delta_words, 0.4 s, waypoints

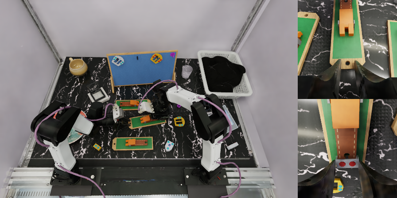R 87 862 435, -25 97 -5, -21 0 98, 37. L -93 864 396, 94 29 18, 19 1 -98, 22. Camera 889, 2 84 54, 100 -2 0

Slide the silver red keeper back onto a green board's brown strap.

R left 11 near 2 tipaway 0 close 12 L left 3 down 12 near 3 tipnear 3 ccw 1 tipleft 2
